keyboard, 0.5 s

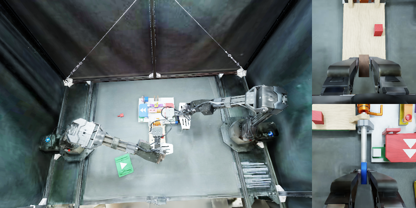R 117 999 362, -26 96 -1, -2 0 100, 11. L -11 975 217, 0 90 44, 100 -1 3, 16. Camera 1036, -2 90 43, 100 2 0

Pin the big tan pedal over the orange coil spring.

R> a10 x11 L> x16
